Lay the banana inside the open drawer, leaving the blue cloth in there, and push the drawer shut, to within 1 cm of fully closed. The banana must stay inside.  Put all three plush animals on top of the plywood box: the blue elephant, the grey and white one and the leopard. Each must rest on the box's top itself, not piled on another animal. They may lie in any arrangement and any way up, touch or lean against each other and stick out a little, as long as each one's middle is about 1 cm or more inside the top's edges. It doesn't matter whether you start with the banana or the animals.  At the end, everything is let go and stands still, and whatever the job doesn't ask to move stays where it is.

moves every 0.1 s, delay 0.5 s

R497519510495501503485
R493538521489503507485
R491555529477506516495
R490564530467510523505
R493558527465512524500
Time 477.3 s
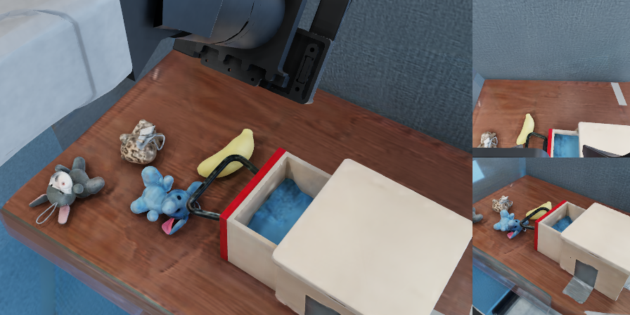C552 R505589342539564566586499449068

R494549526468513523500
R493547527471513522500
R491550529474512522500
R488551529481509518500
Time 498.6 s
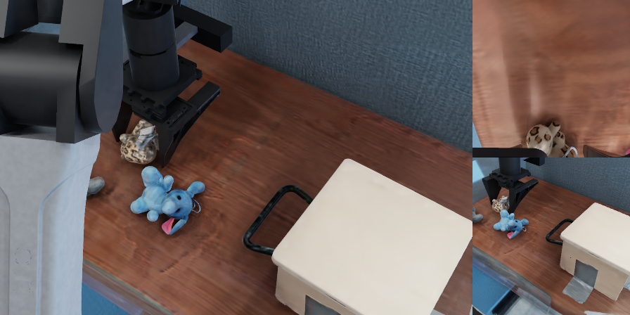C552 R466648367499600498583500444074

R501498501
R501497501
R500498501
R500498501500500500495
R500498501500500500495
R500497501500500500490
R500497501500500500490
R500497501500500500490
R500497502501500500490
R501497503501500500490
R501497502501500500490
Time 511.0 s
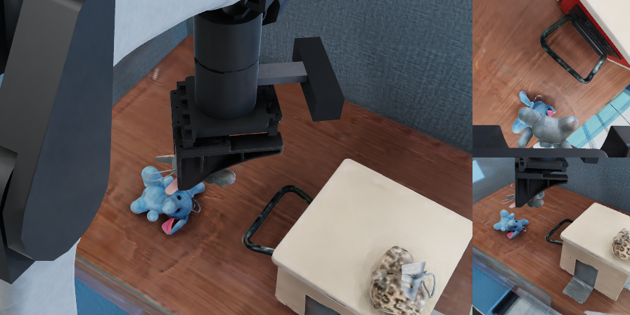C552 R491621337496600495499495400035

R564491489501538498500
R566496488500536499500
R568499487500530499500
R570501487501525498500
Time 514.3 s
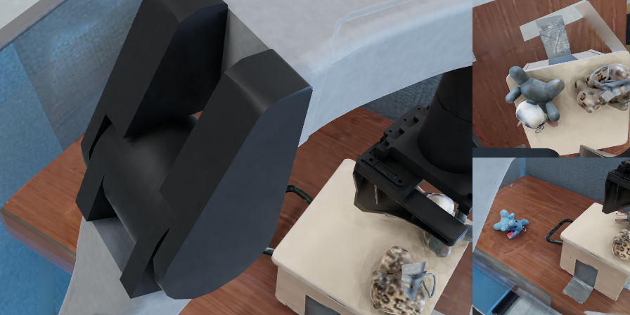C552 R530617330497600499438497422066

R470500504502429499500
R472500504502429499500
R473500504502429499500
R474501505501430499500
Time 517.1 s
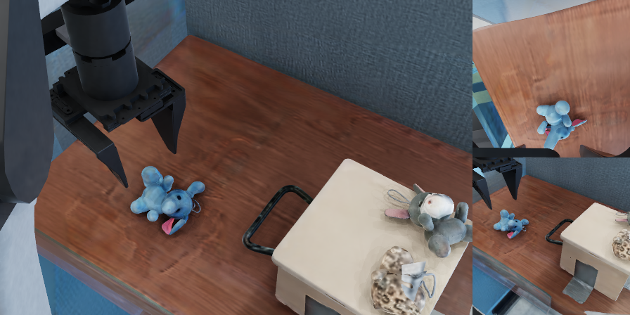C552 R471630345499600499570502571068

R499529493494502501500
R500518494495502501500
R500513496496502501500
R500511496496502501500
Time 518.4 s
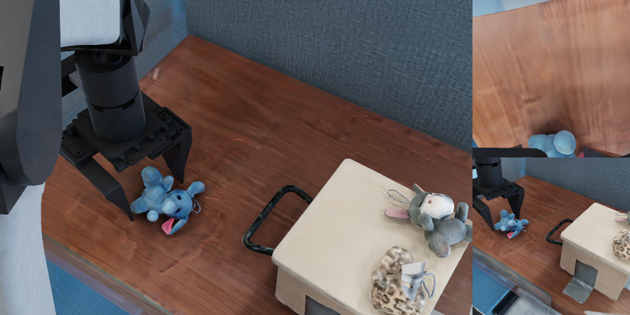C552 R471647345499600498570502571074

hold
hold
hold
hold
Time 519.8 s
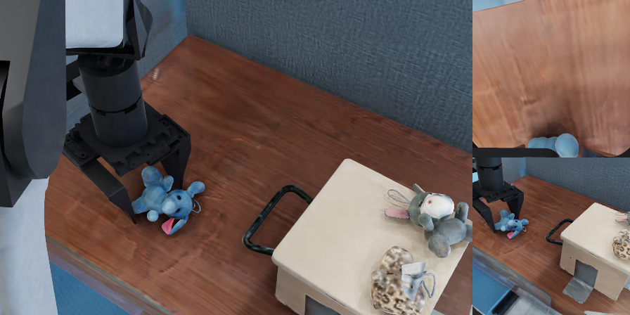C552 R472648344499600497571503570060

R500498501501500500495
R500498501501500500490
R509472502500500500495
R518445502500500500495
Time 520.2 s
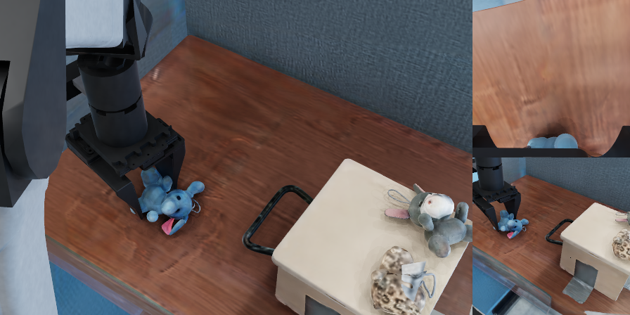C552 R472648344499600497571503570048

R544432495504500499495
R565432485508498499505
R576443473507496499500
R577455472505493499500
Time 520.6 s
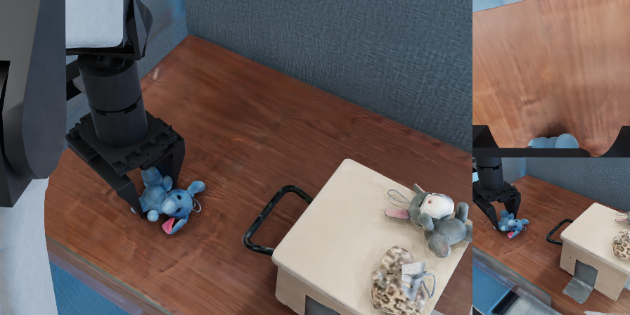C552 R472646343499600495572505570045

R574469472504490499500
R574477471503489498500
R560487475503490498500
R547496480502490499500
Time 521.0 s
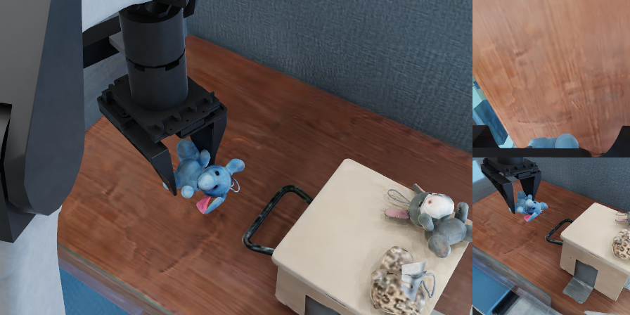C552 R491625337498600495577505564045

R520510488500490500500
R500520496499491501500
R492520498498493501500
R490514497497495502500
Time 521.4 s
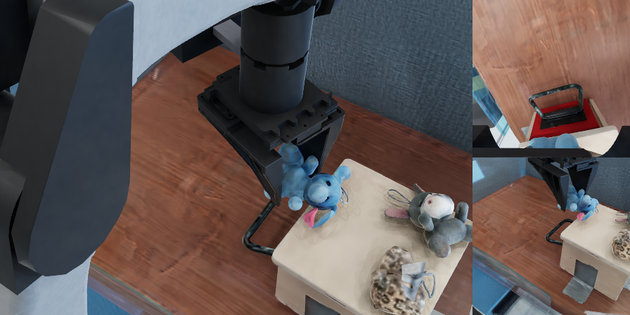C552 R516617326499600499578502563045

R494505500499495500500
R495504501500495500500
R495504501500496500500
R495504501500496500500
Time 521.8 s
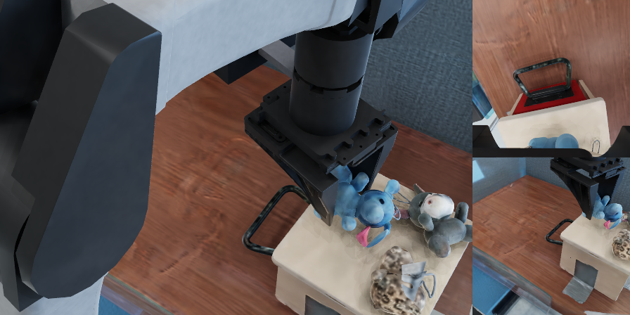C552 R521620322498600498575503566045

R495501500500497500500
R497499500
R498498500
hold
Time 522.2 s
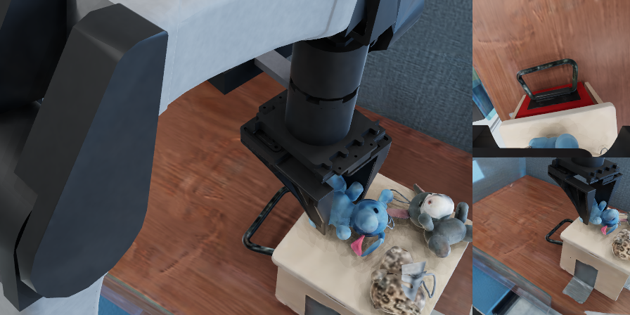C552 R520621322498600498574503568045

hold
hold
hold
R500500500500500500530
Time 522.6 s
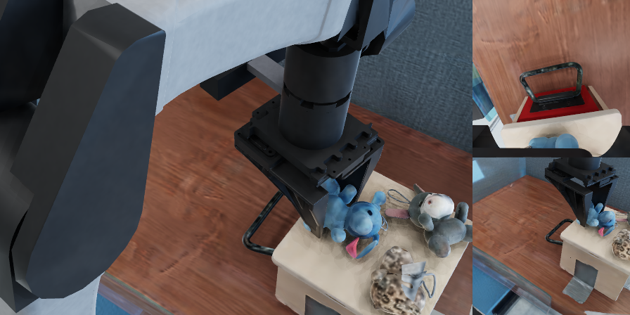C552 R519622322498600498572503569045

R501500500500500500530
R500500500500500500519
hold
R504471503502500498500
R508442507503500496500
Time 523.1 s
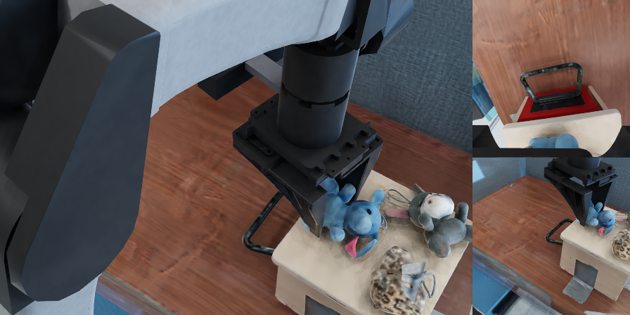C552 R519621323498600498572503569065

R508428507508500491500
R506433506512500487500
R499461499507500492500
R500479498502500496500
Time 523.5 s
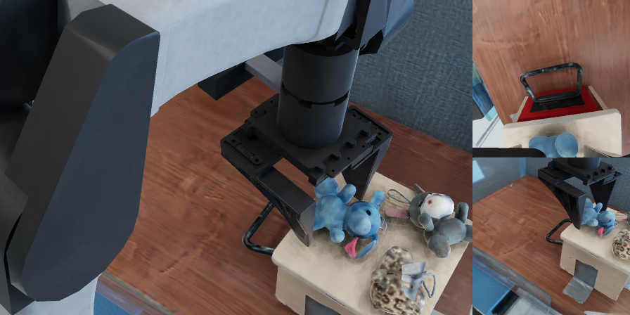C552 R519618322497600497572505569075

R503492501
R504497501
R504497501
R504497501
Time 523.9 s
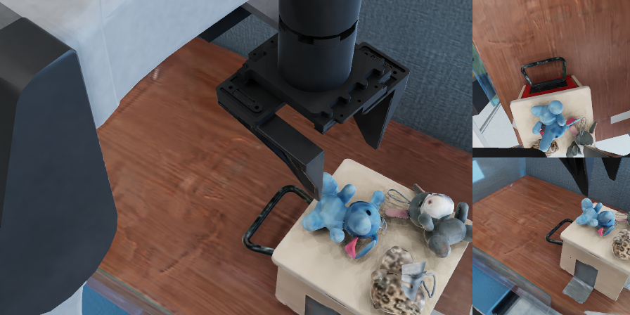C552 R519600323506600507571491570075

R504499501
R503501501
R502503501
R501503500
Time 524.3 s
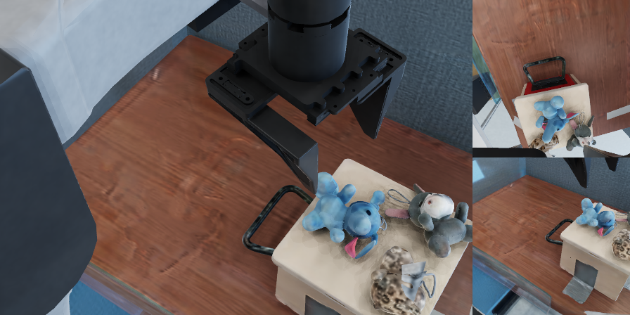C552 R519599323506600508571490570075

hold
hold
hold
hold
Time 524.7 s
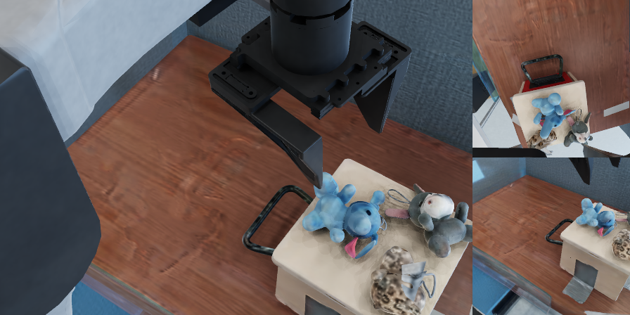C552 R520598323507600507571490570075

hold
hold
hold
hold
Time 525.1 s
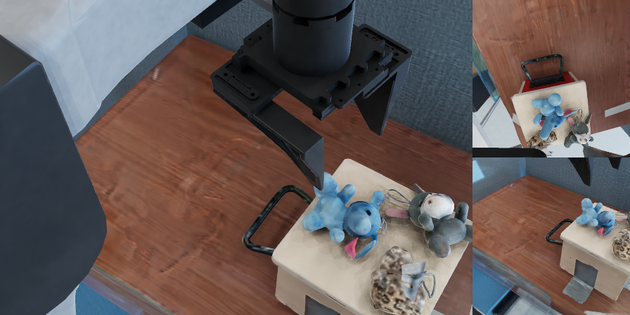C552 R520598323507600506571490570075

hold
hold
hold
hold
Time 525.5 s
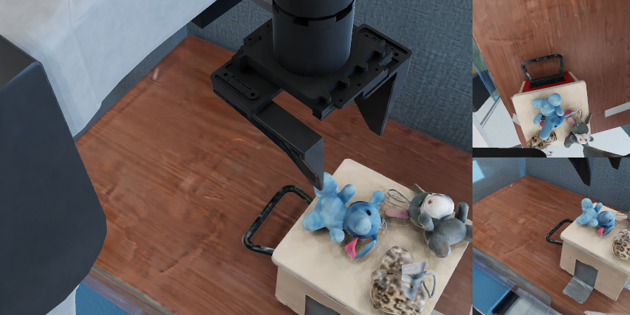C552 R520598323507600506571490570075

hold
hold
hold
hold
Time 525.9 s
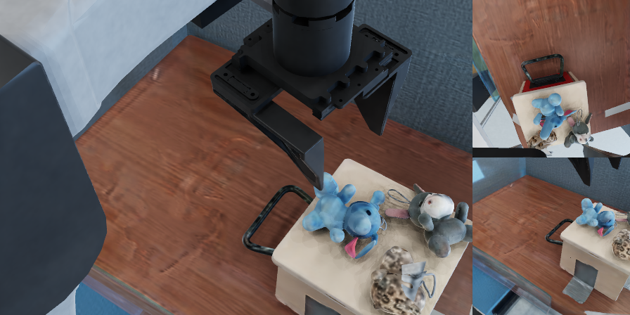C552 R520598323507600506571490570075

done
